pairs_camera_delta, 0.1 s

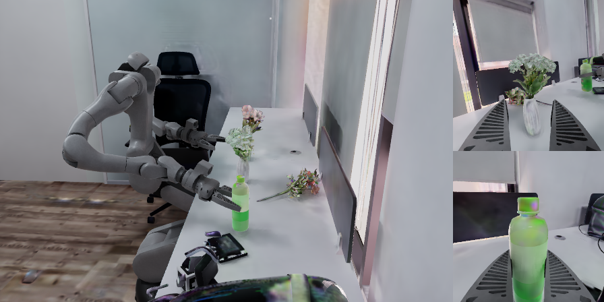R 54 191 1456, 87 37 -31, -43 31 -84, 66. L -35 -34 1973, 78 23 -59, -63 40 -67, 88. Camera 809, 0 -94 -34

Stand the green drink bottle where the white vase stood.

R: position x=+24 y=-33 z=+8 rotation rx=+0.1 ry=-2.5 rz=-0.3 grip=-8 | L: position x=+0 y=+0 z=+0 grip=+2
